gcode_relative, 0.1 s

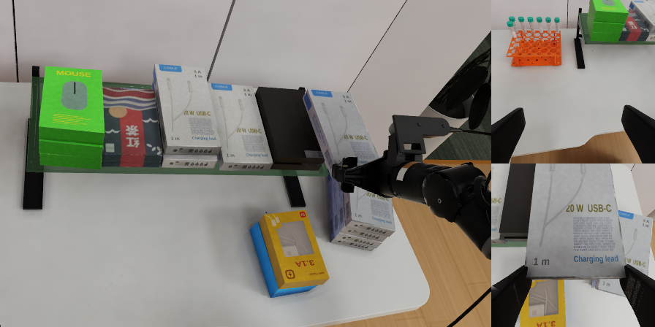R 291 -316 238, 64 -4 -77, -7 -100 0, 88. L 101 293 267, 84 -13 -53, -12 -99 6, 100. Camera -110 200 859, 52 -38 -76, -25 -92 29

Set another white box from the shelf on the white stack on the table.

T1 G91 G1 X-7.4 Y-15.7 Z-16.7 A0.2 B0.0 C-3.0 S69.5
